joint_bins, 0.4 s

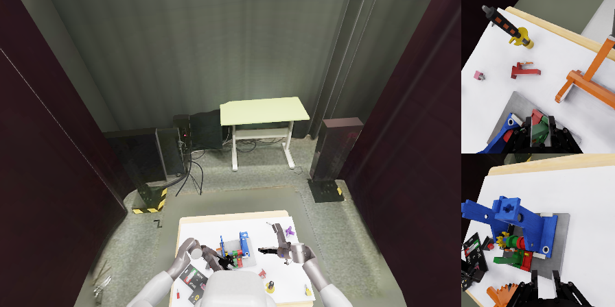R joints -5 46 -14 -105 69 51 4, 381 -172 147, 36 61 -71, 28 -80 -54, 20. L joints -26 34 53 -88 18 -29 -63, 307 5 122, -20 -67 -72, -58 67 -46, 23. Camera -55 -9 1386, 71 -2 -71, -6 -100 -3

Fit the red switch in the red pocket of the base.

131 134 122 128 135 122 125 74 95 111 171 112 184 97 128 98
